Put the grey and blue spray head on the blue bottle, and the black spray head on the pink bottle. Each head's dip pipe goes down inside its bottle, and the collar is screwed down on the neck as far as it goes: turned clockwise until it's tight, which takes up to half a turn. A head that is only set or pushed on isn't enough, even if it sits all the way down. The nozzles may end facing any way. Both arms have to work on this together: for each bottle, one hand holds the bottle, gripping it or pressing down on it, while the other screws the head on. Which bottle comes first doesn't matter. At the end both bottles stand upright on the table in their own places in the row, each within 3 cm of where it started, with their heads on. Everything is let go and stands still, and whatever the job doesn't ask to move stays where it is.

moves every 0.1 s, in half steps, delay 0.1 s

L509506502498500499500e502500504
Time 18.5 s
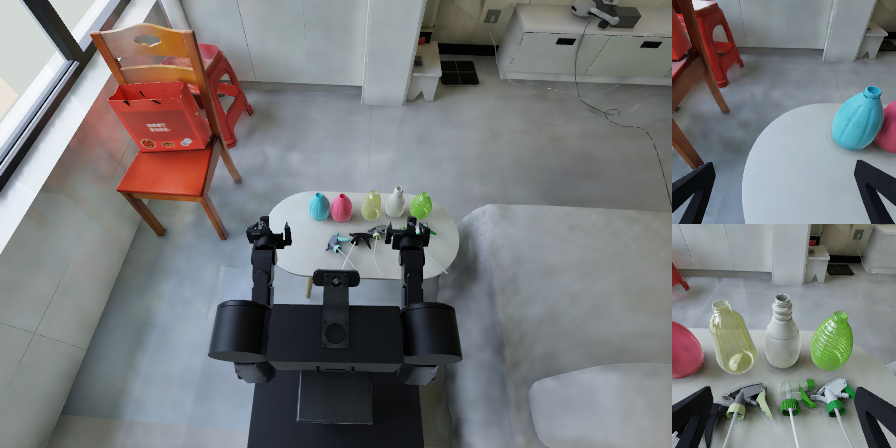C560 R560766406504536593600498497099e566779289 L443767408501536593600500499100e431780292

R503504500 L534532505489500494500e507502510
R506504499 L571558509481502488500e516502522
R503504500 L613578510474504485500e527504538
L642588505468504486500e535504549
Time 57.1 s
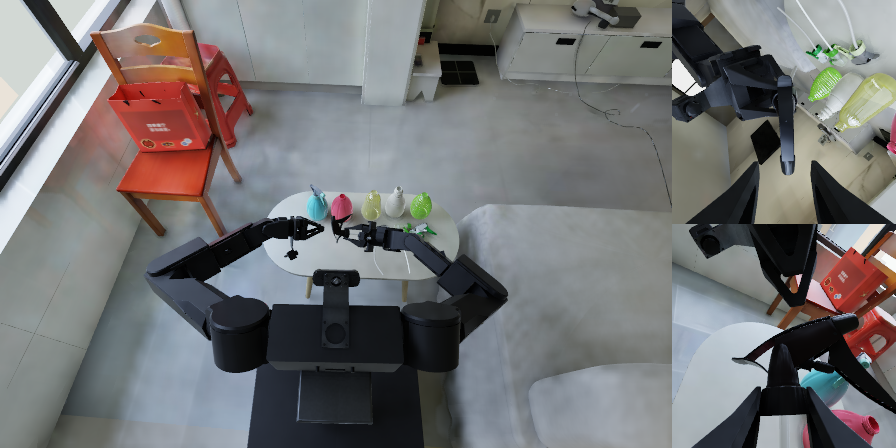C560 R505762396407526526509447584030e610740336 L488753395595526514471572563036e380722346

R508502503505492496490 L501490506
R508508506 L501492506
R510510507 L501490506
R508508506 L501492506
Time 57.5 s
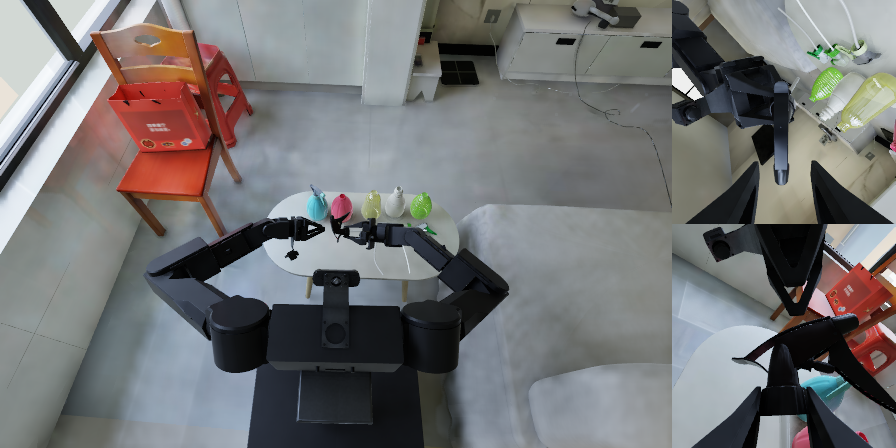C560 R505761395406526523505444583030e611737338 L488753395595527514470572563036e380721346

R508508506 L501492506
R506506505
R503504502
hold
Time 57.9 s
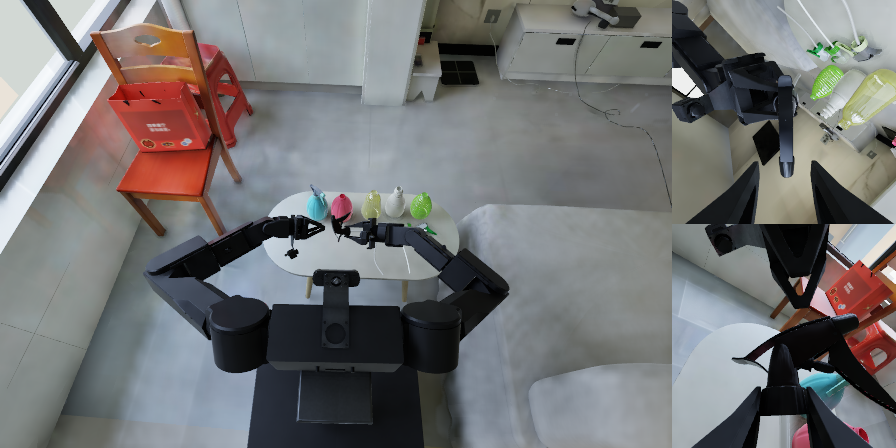C560 R506762396406526523505445583030e611737338 L488752395595527515470571564036e380721347

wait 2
L508502503
L515502507
L534506511
L551506516501502496500
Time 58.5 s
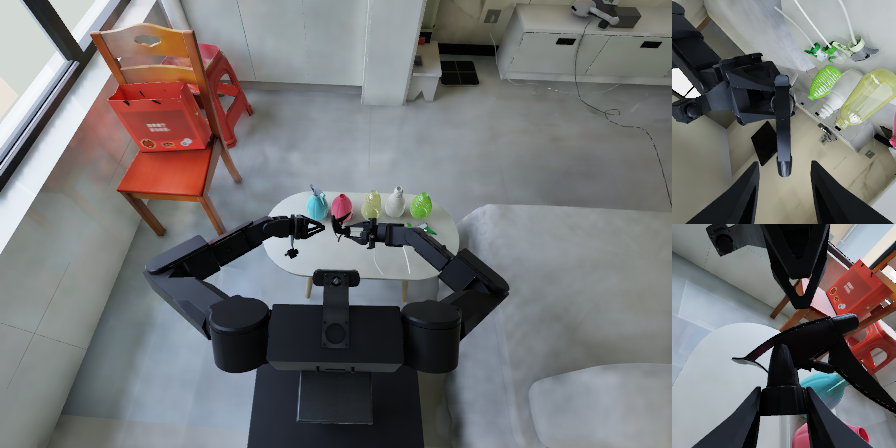C560 R506762396406526523505445583030e611737338 L490752396595528516469570564036e382721348

L562508512
L550516513
L536512509
L528508506
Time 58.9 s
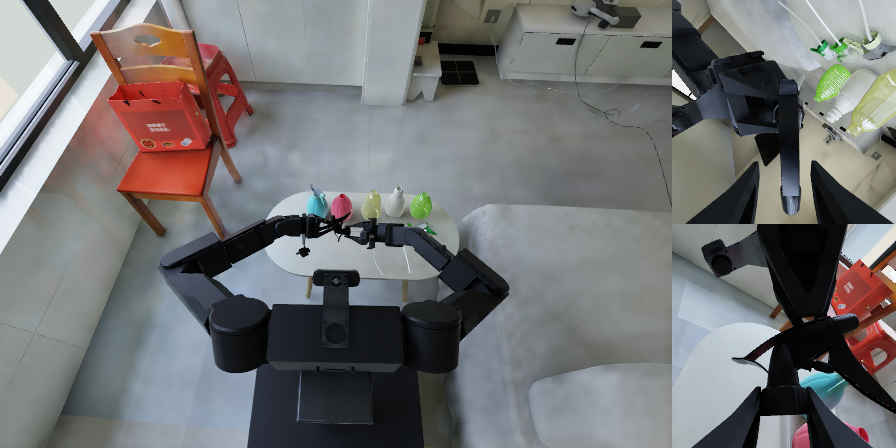C560 R506762396406526523505445583030e611737338 L499754398596526514471570565036e387725353

L515504507
L509502504
L505502504
L506500502
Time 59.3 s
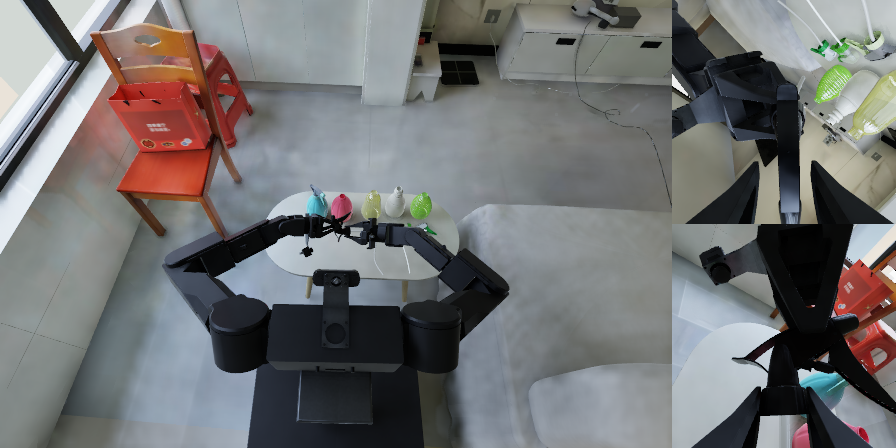C560 R506762396406526523505445583030e611737338 L500754398596526514471570565036e389725354

L506502502500500500464
L506500502500500500464
L506500502500500500480
L506498499498500499490
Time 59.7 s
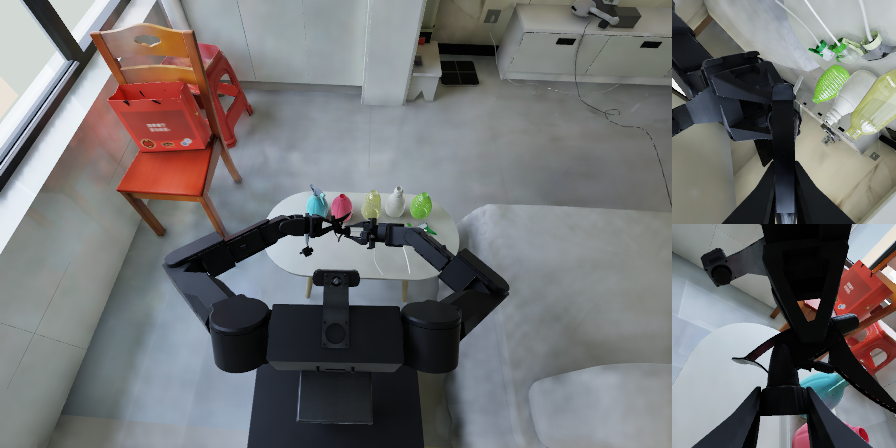C560 R506762396406526523505445583030e611737338 L500755399595527515470570565012e389726354

L506498499498500499490
L504498498501500498490
L504498498
L504498498
hold
R498498499500498500514
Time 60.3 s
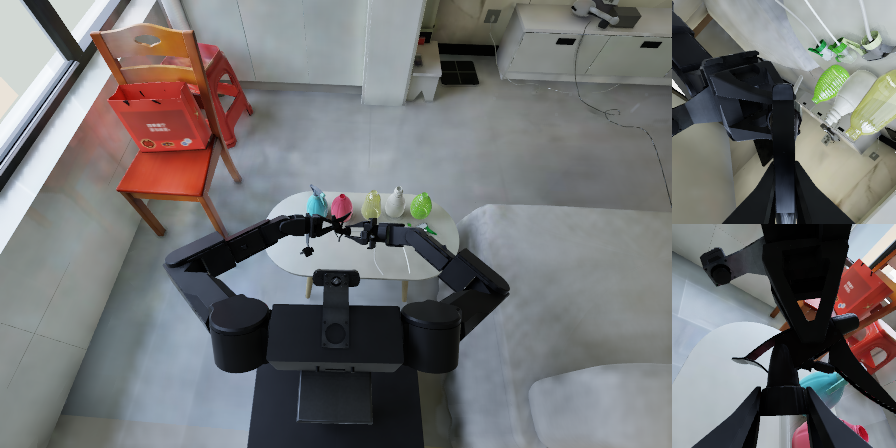C560 R507762396406527523505445583030e611737338 L501755399595527515470570565012e390726354

hold
hold
R499496502502500501491
R499496502502500501490 L494504501
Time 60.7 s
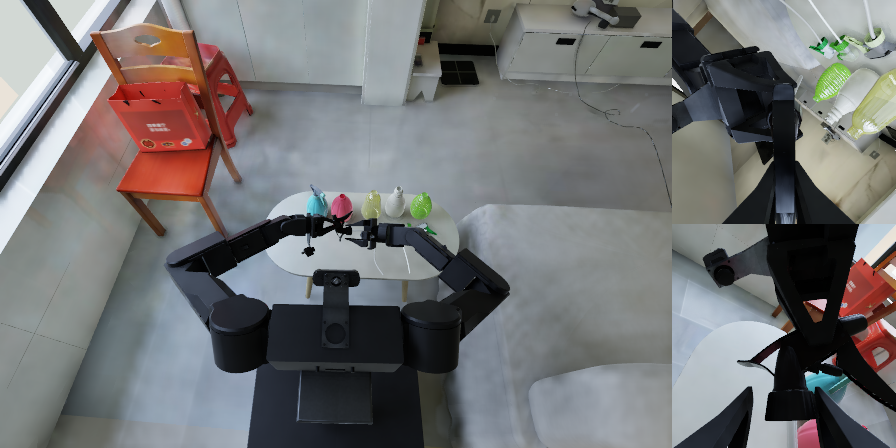C560 R507763396407527523504445583038e611737338 L501755399595526515471571565012e390726354

R500498503501500498494 L494504501
L494504501
L494504501
L497502500
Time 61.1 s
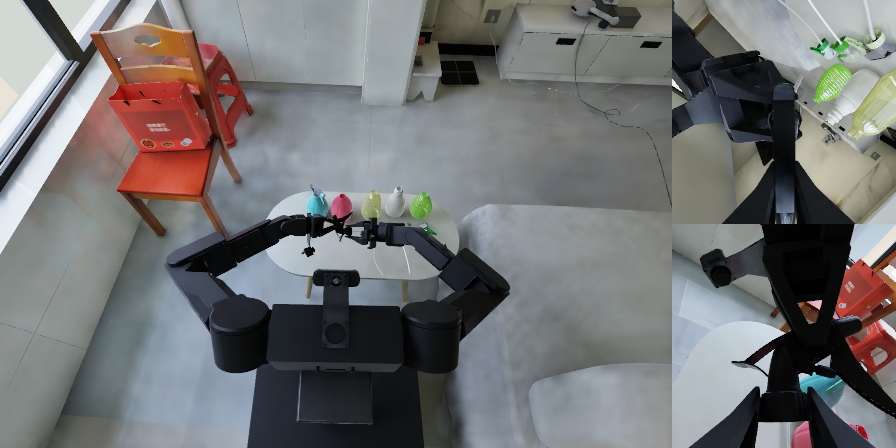C560 R507762396407527523504445583032e611737338 L501755399595526515471570565011e390726354

R514498495500500500520
R526494492500500500520
R544490488500502500512 L484496498490496497490
R556486482 L470492497481492495490
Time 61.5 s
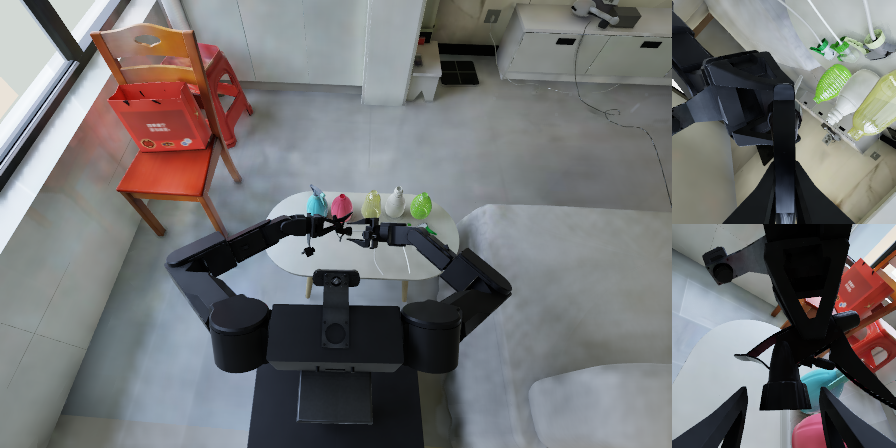C560 R510762396407528523504445583050e613736337 L501755399596526515471571564011e389726353

R542484482 L427484490457478490490
R523490483 L395478483435468483490
R510502490495504506500 L389482474435468480490
R508512496493510510500 L404480474436468479490
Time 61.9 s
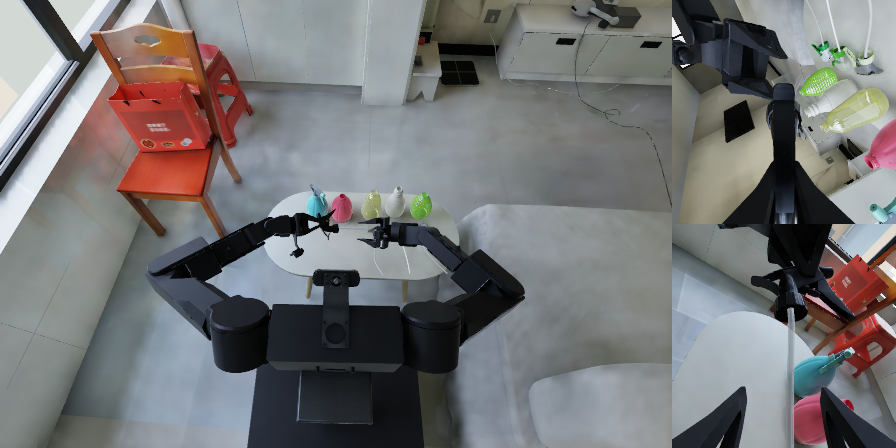C560 R517760395407527525506444583051e618733332 L483751398594522525472594521011e378720343

R521536516486526515511 L432480473435468476490
R533556530479540521511 L447482474438468473490
R536576542475548523516 L473488472439470468490
R531584549473550525511 L488494476438468466490
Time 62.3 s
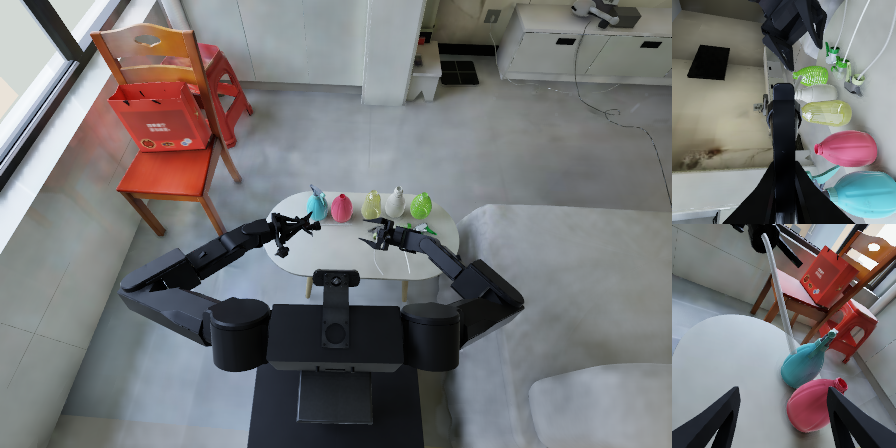C560 R523767401412518545533455583065e616739327 L472747395590517539495595468011e370716332

R507578553474548528515 L501492476438468463490
R495576559475548526510 L502494474439470464490
R477574566476546525513 L503494477441474462490
R465574569475546526509 L503492480439476458490
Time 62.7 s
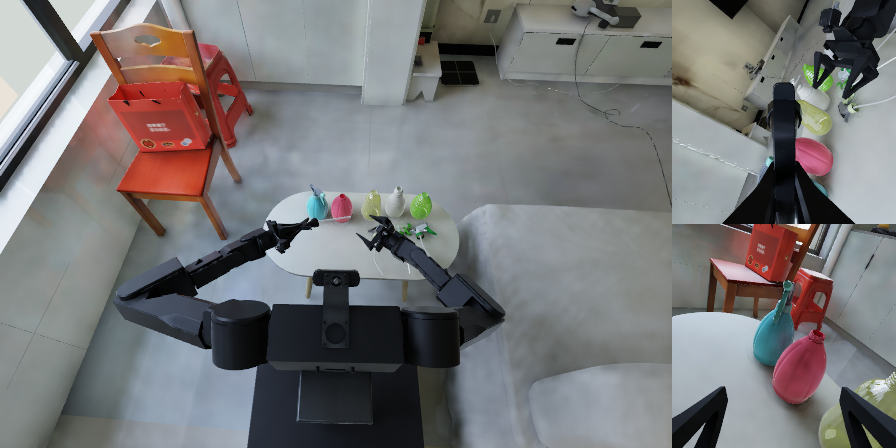C560 R522779415429511570566475571082e604753325 L471746393584514553532566432011e368718328

R457574570477544527513e382582506 L501494483439480458490
R455576569476544525509e374572510 L503494482440482457490
R470568550479534517508 L501494488440484454490
R480552530486522512505 L505496486439488451490
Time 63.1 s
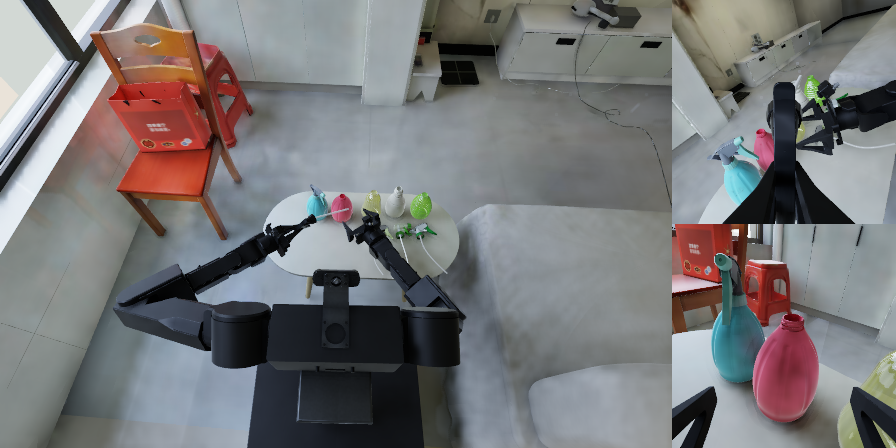C560 R511789428449510585585496552095e586765327 L471745391580514559557513419011e368720324

R502530517492512504500 L503498490440486454490
R509522504493506502500 L504496491438486453490
R507510500 L510494487439488451490
R504508501 L508494489442488451490
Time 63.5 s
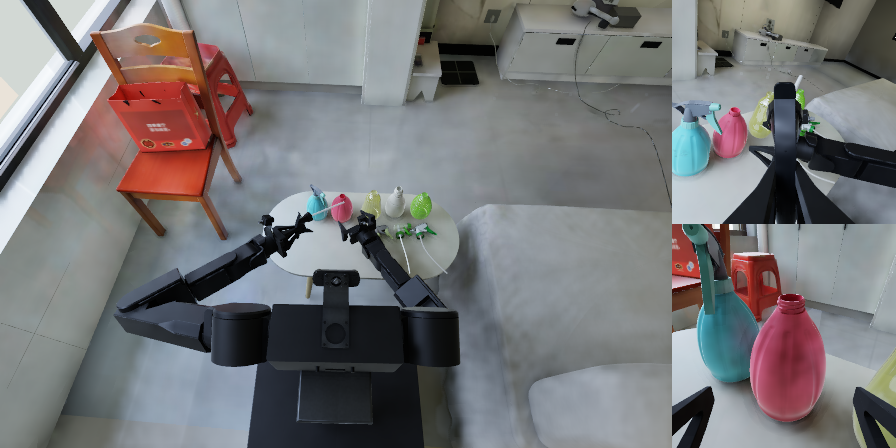C560 R512792430453513587588498548097e580767328 L470745390578515561560455434011e368723322

R504508501 L507496490458492463490
R504508501 L506498492473494477490
R503506500 L505498494487498487490
R500504497 L506498492
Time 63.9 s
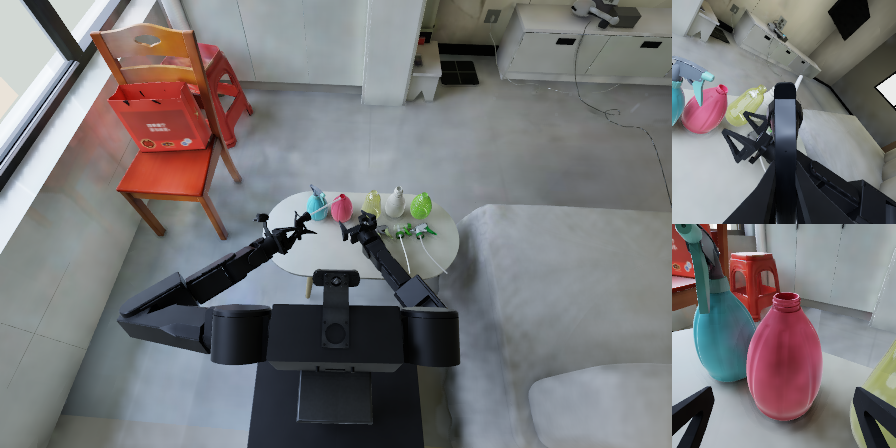C560 R513793431454513588588499547097e580767328 L470744390577515562553431450011e368725320

L506500495
L505500496
L505500496
L504500495
L504502495
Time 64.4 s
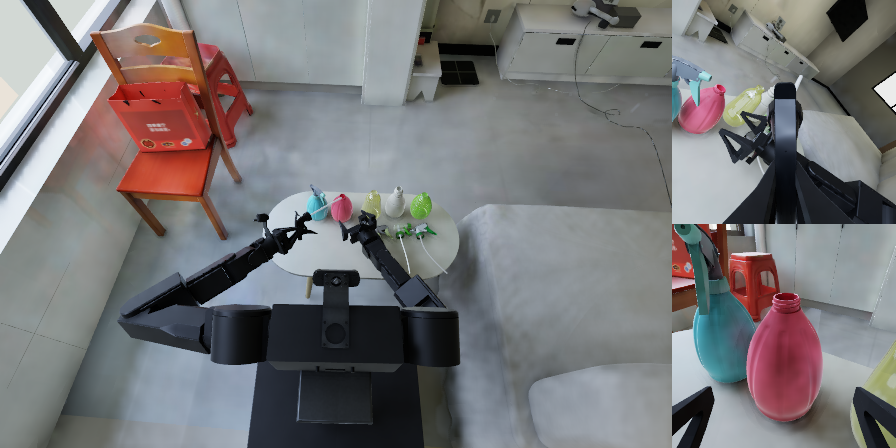C560 R513793431454513588588499547097e580767328 L471744389578514561552431450011e368726320

L502500497
L504498498
hold
hold
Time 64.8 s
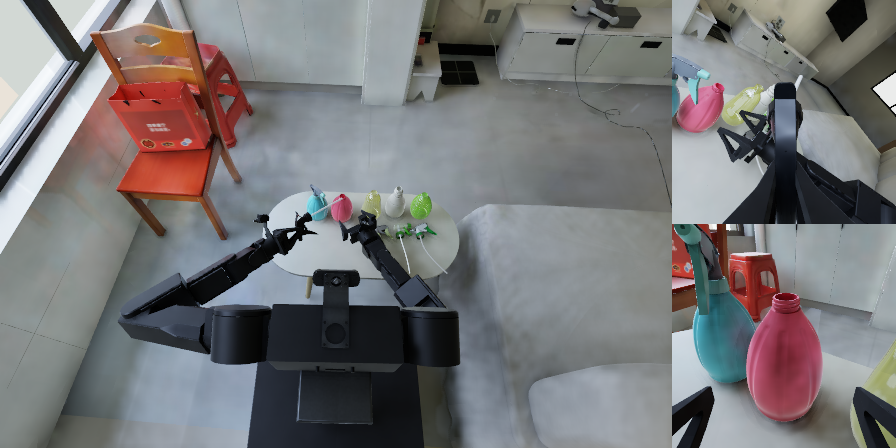C560 R513793431454513588588499547097e579768328 L471744389578514561552430450011e369726320

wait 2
R496502509500502500500
R491504516500504500500
R481508538501506498500
R475506556
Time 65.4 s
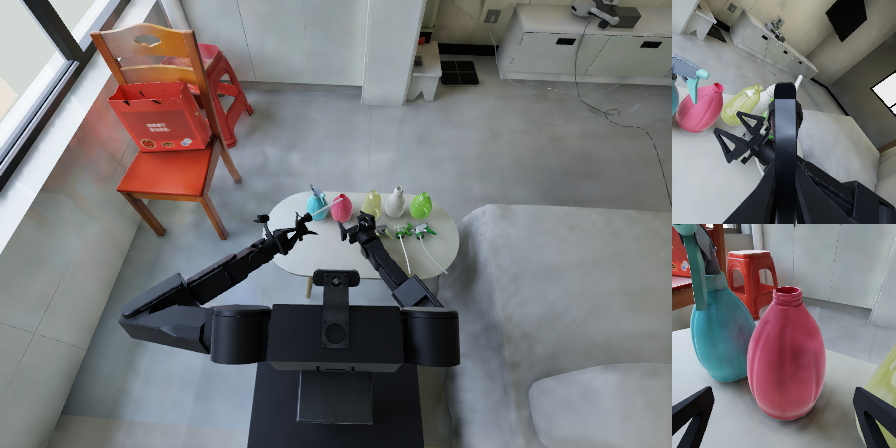C560 R511795432456514589590501544097e576767331 L471744389578514561551430450011e369726320

R473500568
R477502566
R486510552
R489512544
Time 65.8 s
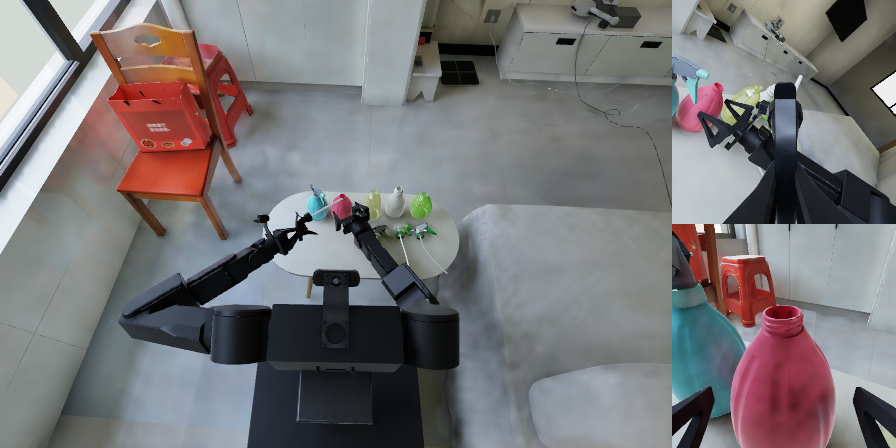C560 R506795444457512590590501543097e569765339 L471744389578514561551430450011e369726320

R493506530
R493502522
R496498512
R497496508
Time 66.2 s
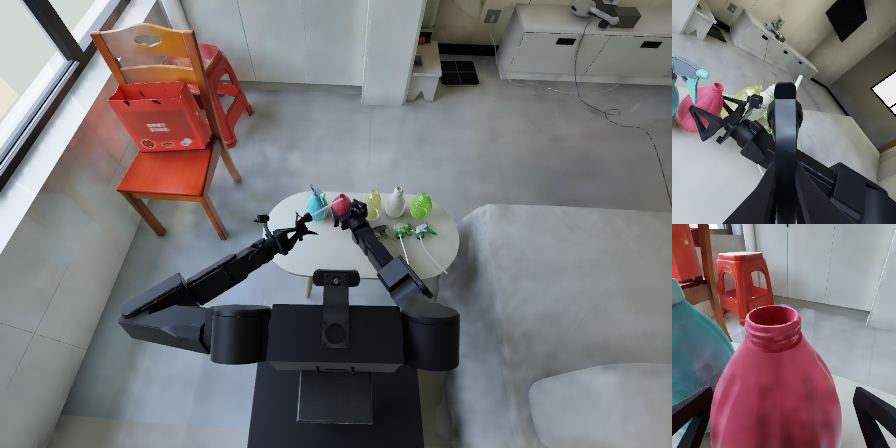C560 R505797448458513590591501542097e565763343 L471744389578514561551430450011e369726320

R498492506
R498492506
R498492506
R498492506
R500492507
R499494504
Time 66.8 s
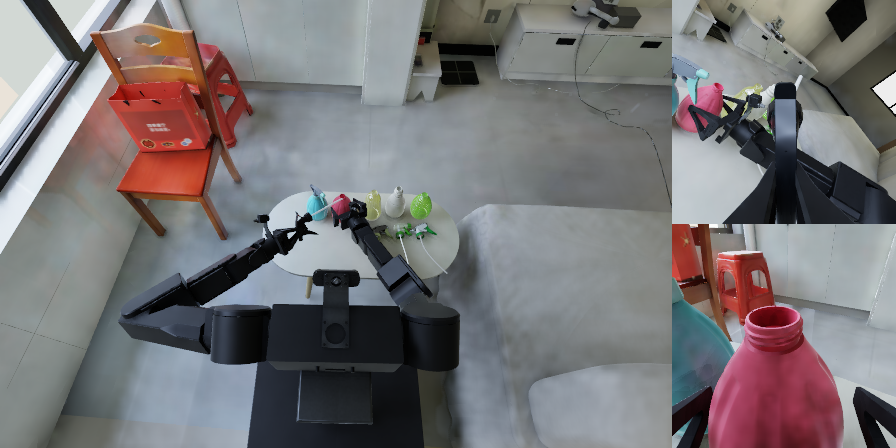C560 R505797448458513590590501543097e565763344 L471744389578514561551430450011e369726320

hold
hold
hold
hold
R500500500500502500465
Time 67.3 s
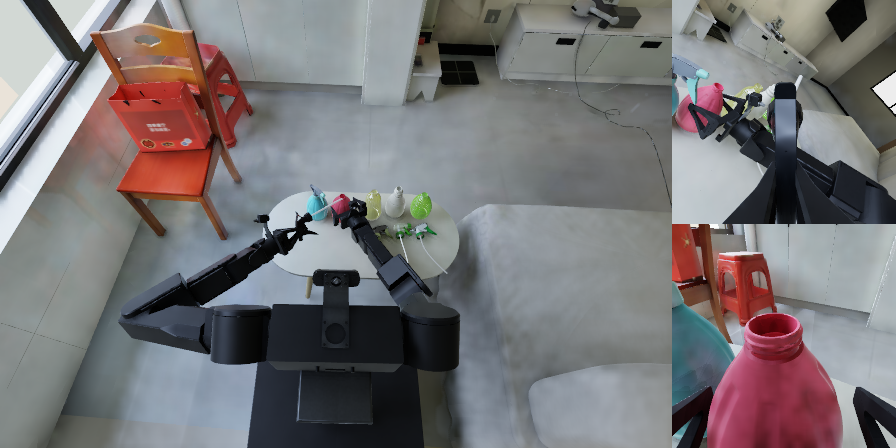C560 R505796449457513590590500543097e565762344 L471744389578514561551430450011e369726320

R500500500500502500465
R498500499499500502478
R498500499499500502483
R500498500500500500483
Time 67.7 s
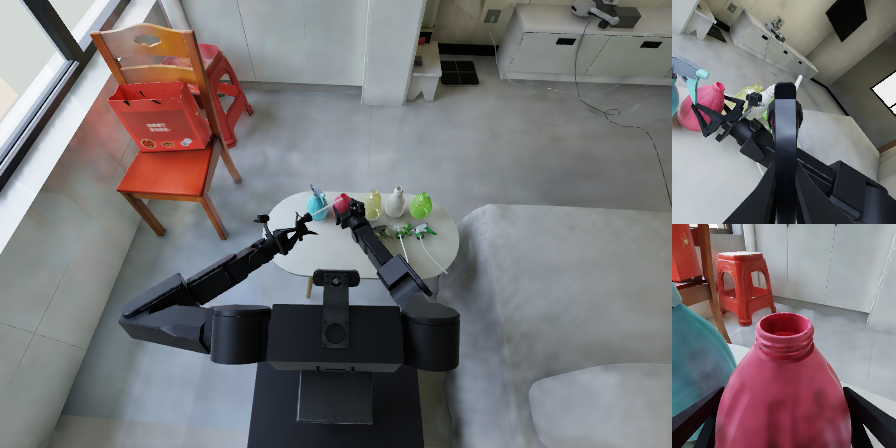C560 R505796449458513590590500543080e565762344 L471744389578514561551430450011e369726320

R498498499500500500483
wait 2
R501484496
R503468492
R511440476505498494490
R524434455508496486490
R544440426513492470490
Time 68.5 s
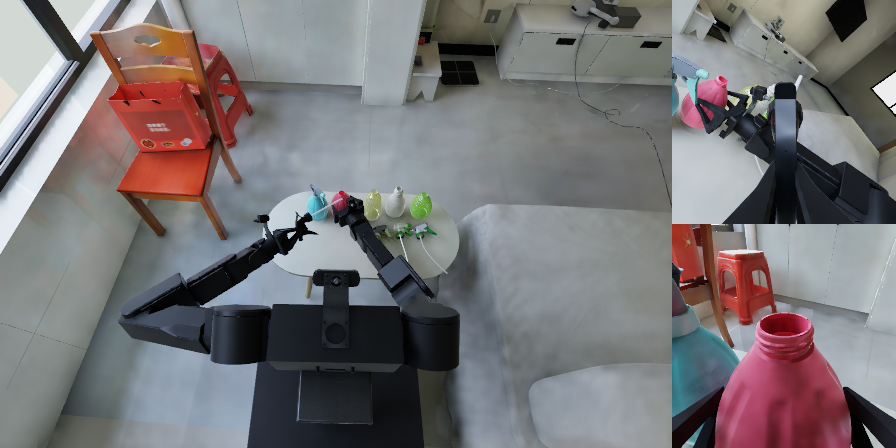C560 R506788446458515590590495543080e571763341 L471744389578514561551430450011e369726320

R543444404514488455490
R538442403518484451490
R534436415519482449490
R536438437517482445490 L497504500497502500490
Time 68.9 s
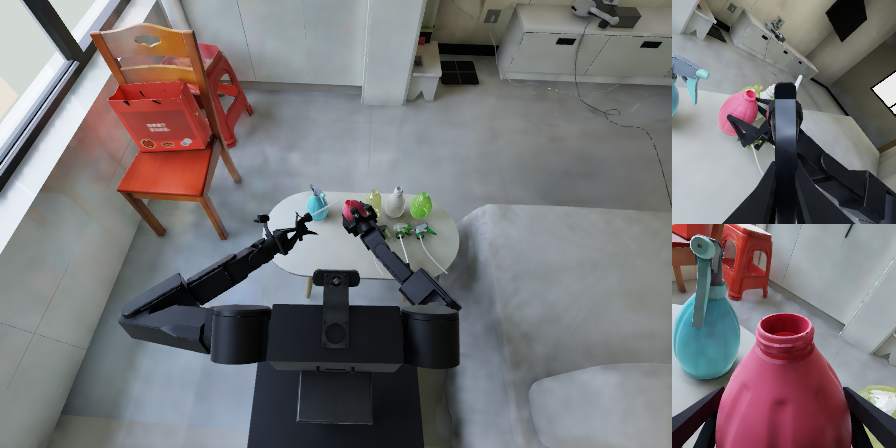C560 R516780430460524588578458547080e589760333 L471744389578514561551430450011e369726320

R536440449518480441490 L496508499497504500490
R537440465520482437490e574440506 L484528501496514505490
R540426478523482437490e566434513 L474548501493524510490
R538432476519482439490 L459566517492522514490
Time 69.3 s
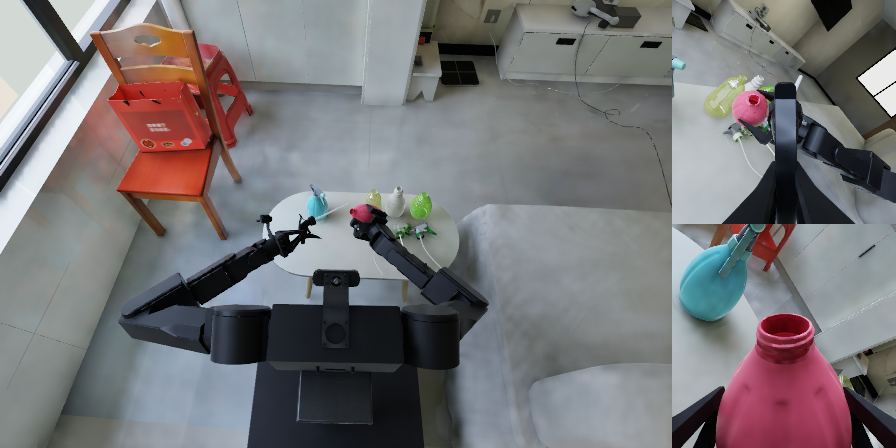C560 R524772422463534587544424548080e603749332 L473746385586514548543429444011e369726320

R541436476520482437490 L457566523491522516490
R530448480517486455490 L479548531494512511490
R517460485512490471490 L498522542500504507490
R506480489505494484490 L526504532
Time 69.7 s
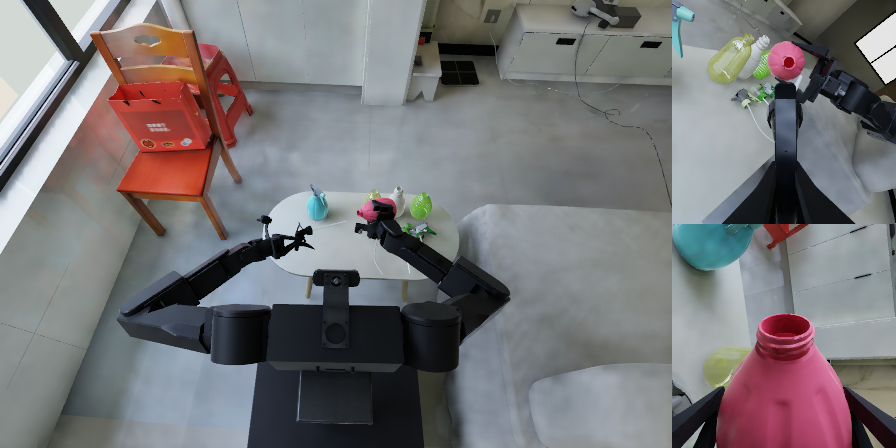C560 R531764419468537587511410542080e611739335 L469758387590524536542429444011e370727322

R502486494 L540496530
R504490498 L531494526
R504492495 L520492523
R505492496 L503494520
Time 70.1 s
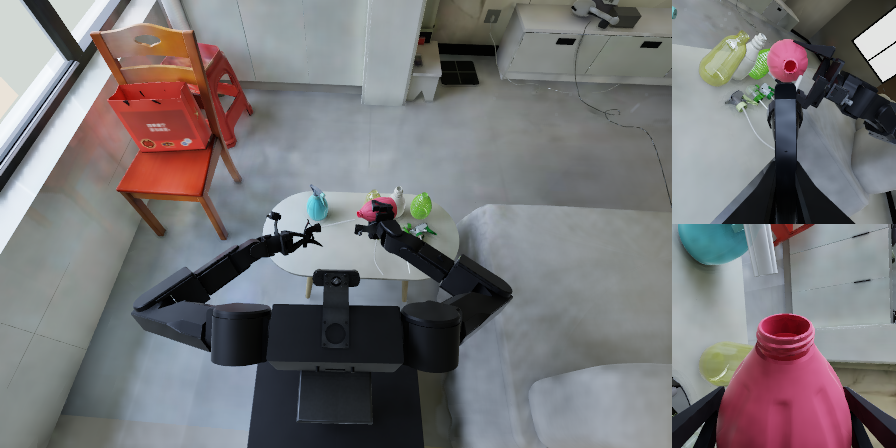C560 R531764418468537587508410542080e612738335 L476758389591523535540428443011e373731325

R504492495 L498494516
R504494498 L496494515
R500496500 L496494515
L496494515
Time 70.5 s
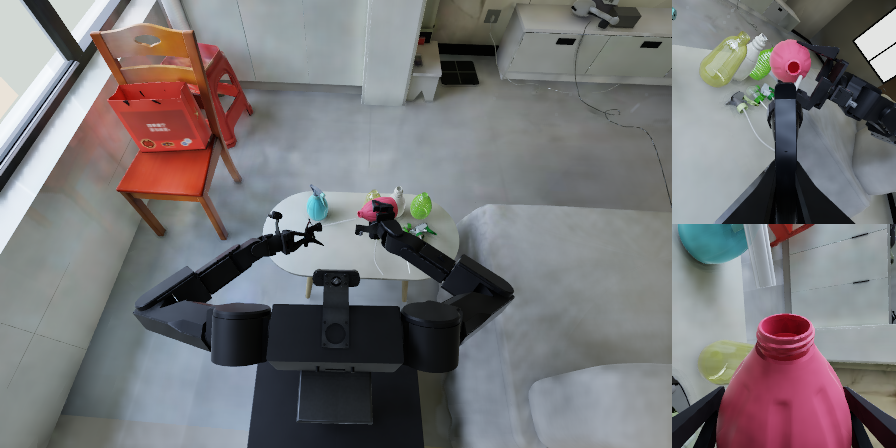C560 R531763418468537587508409541080e613737335 L477758390591523535540428443011e374731326

L496494515
L497494510
L499498504
hold
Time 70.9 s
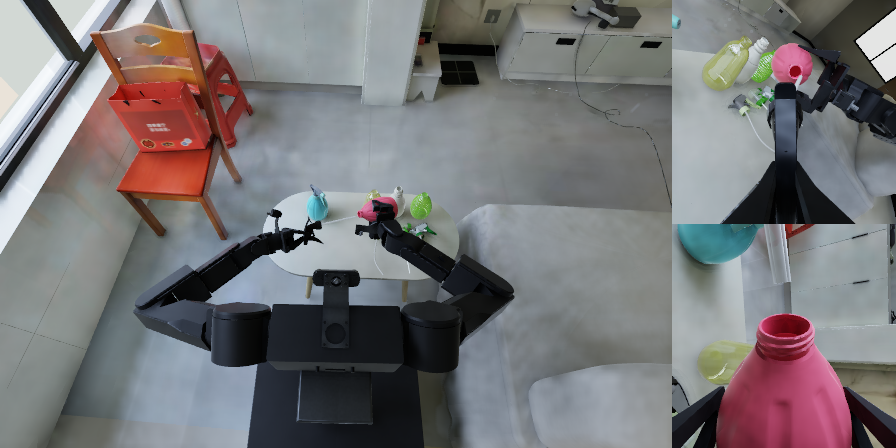C560 R531763418468537587508409541080e613737335 L476757391590523536541429443011e374731327

hold
L502500504
L504502505
L508504509
L510508513
L515506514
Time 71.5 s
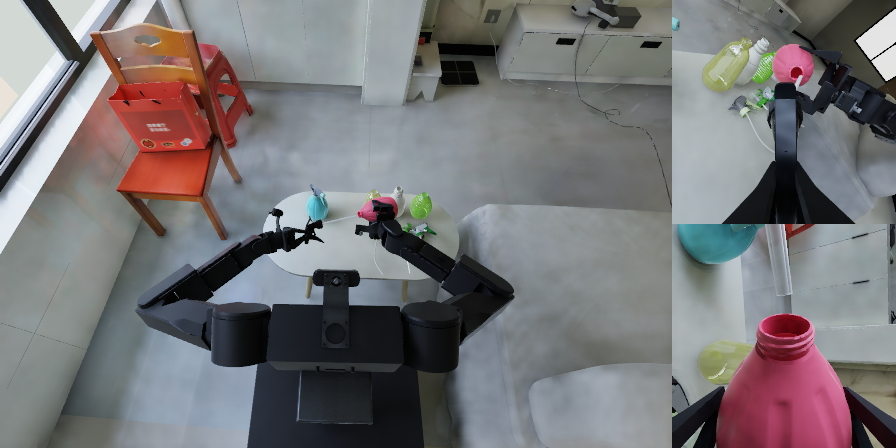C560 R531763418468537587508409541080e613737335 L478758393590523536541429442011e375732328

L515506514
L517504511
L518506509
L522504507
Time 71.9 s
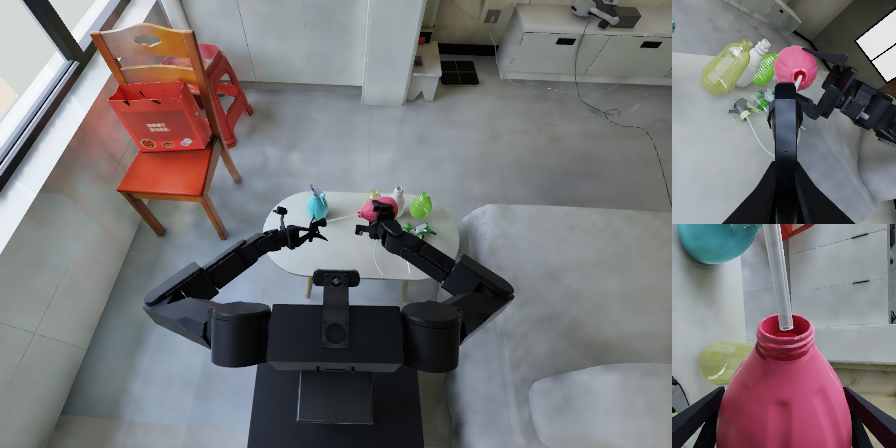C560 R531763418468537587508409541080e613737335 L481759395590523536541429442011e378735331

L524504508
L537500511
L549500515
L560498513500500500490
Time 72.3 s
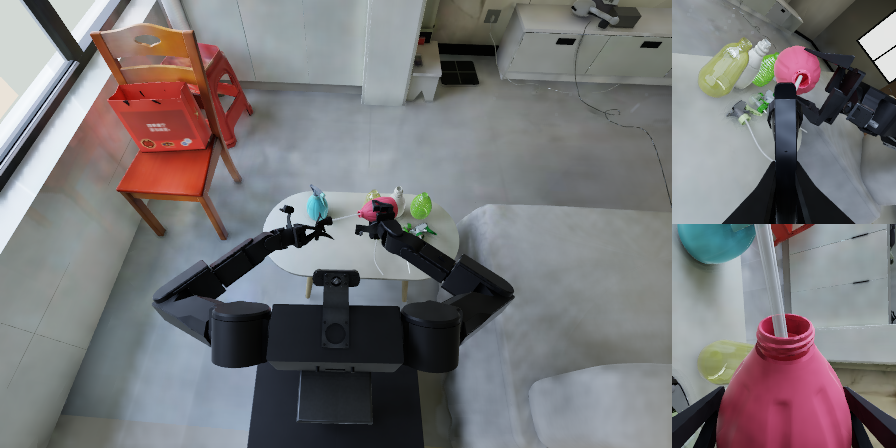C560 R531763418468537587508409541080e613737335 L488760397590524536542429443011e383739335

L560498513
L554498511
L552498512
L546500512
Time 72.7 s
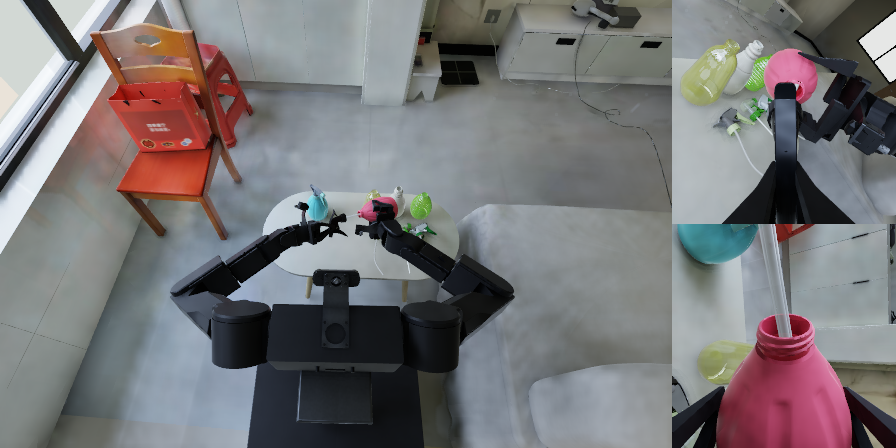C560 R531763418468537587508409541080e613737335 L498759400590524537542430443011e390743340

L546498512
L533498510
L522500507
L508504503
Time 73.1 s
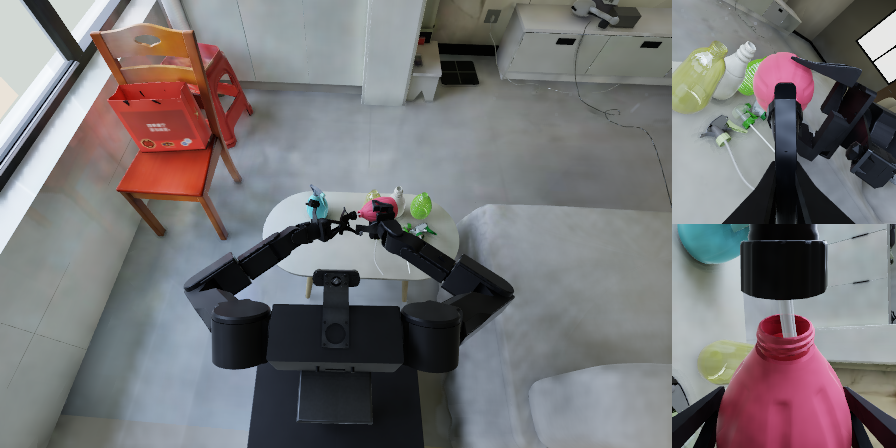C560 R531763418468537587508409541080e613737335 L507759402590523536542429443011e397746344

hold
hold
hold
L506500502
L513498503
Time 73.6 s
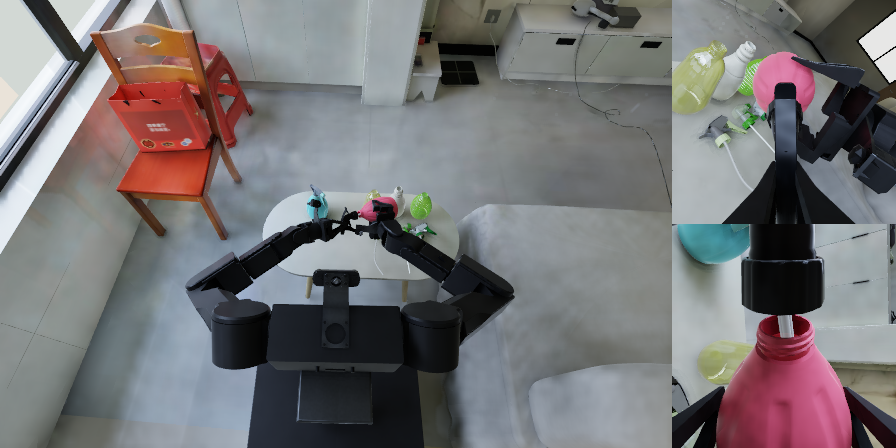C560 R531763418468537587508409541080e613737335 L507760402590524537542429443011e398747345

L521498506
L524502508
L523508510
L526506509
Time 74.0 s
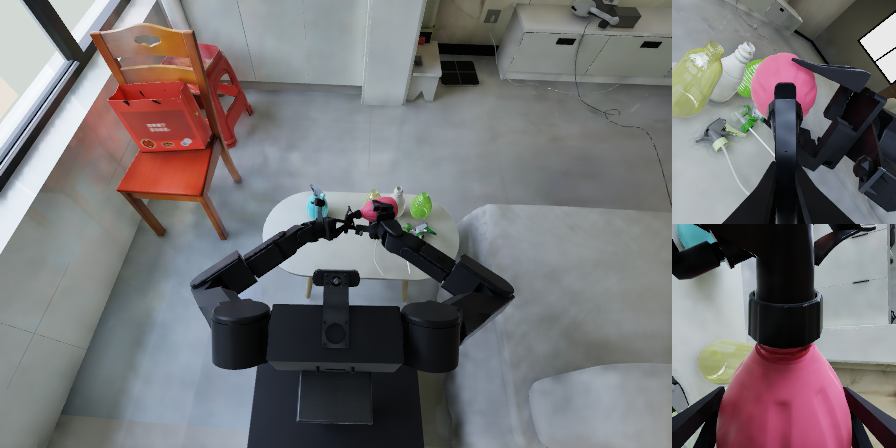C560 R532763418469537588507409541080e613737335 L511760403590524537542429443011e401748347

R496500499 L518504506
R494498498 L512504507
R487496497 L504502505509502504490
R485496496 L504504505518504509490
